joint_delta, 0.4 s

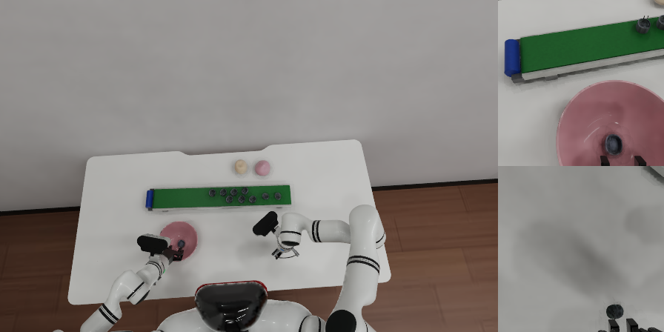R joints 59 85 -164 -93 67 59 41, 253 -165 55, -1 0 -100, 63 -78 -1, 13. L joints 2 -89 130 114 -18 -57 -36, 287 225 72, 44 -14 -88, -27 -96 2, 32. Camera 65 -43 1296, 40 -2 -92, -8 -100 -1

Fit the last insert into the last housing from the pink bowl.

R481539480557480470458501 L376484502397403457537499
